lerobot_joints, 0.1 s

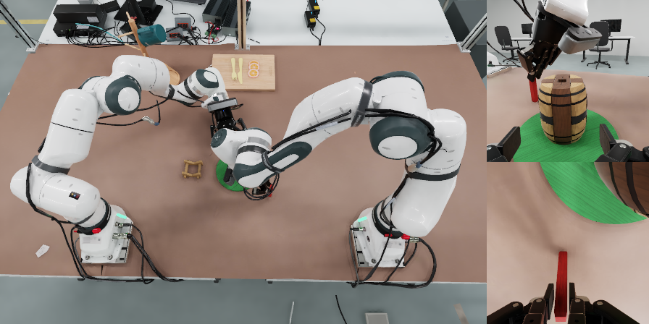R joints 52 23 22 -119 -10 110 6, 125 -109 83, -12 -49 -87, 97 -24 0, 22. L joints -18 63 -24 -76 -34 85 136, 310 37 87, -92 -30 -24, -31 95 0, 90. Camera -281 -27 1123, 44 2 -90, 2 -100 -1
{"right_j1.pos": 52.2, "right_j2.pos": 23.4, "right_j3.pos": 22.1, "right_j4.pos": -118.7, "right_j5.pos": -10.1, "right_j6.pos": 110.0, "right_j7.pos": 5.5, "right_grip.pos": 24, "left_j1.pos": -18.1, "left_j2.pos": 63.1, "left_j3.pos": -24.4, "left_j4.pos": -76.4, "left_j5.pos": -34.4, "left_j6.pos": 84.8, "left_j7.pos": 135.7, "left_grip.pos": 100}

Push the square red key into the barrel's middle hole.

{"right_j1.pos": 52.2, "right_j2.pos": 23.4, "right_j3.pos": 22.1, "right_j4.pos": -118.7, "right_j5.pos": -10.1, "right_j6.pos": 110.0, "right_j7.pos": 5.5, "right_grip.pos": 0, "left_j1.pos": -18.1, "left_j2.pos": 63.1, "left_j3.pos": -24.4, "left_j4.pos": -76.4, "left_j5.pos": -34.4, "left_j6.pos": 84.8, "left_j7.pos": 135.7, "left_grip.pos": 100}
